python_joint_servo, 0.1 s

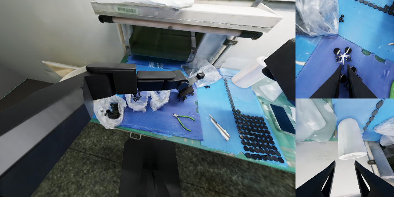R joints -79 32 -94 -64 -114 -86 -67, 546 -670 201, 62 -5 -78, 17 98 6, 49. L joints 62 1 -93 81 64 10 -47, 502 -216 46, 16 -57 -80, -96 -27 0, 15. Torso joints 17. Base. Camera 219 23 463, 49 -1 -87, -1 -100 0
right.servo_j([-1.386, 0.559, -1.646, -1.110, -1.997, -1.509, -1.171])
right.gripper.move(0.049)
left.servo_j([1.079, 0.018, -1.616, 1.410, 1.110, 0.171, -0.826])
left.gripper.move(0.015)
torso.move(0.017)
base.move(0.000, 0.000, 0.000)

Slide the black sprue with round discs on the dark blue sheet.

right.gripper.move(0.050)
left.servo_j([1.079, 0.015, -1.616, 1.415, 1.109, 0.175, -0.833])
left.gripper.move(0.016)
base.move(0.000, 0.000, 0.001)
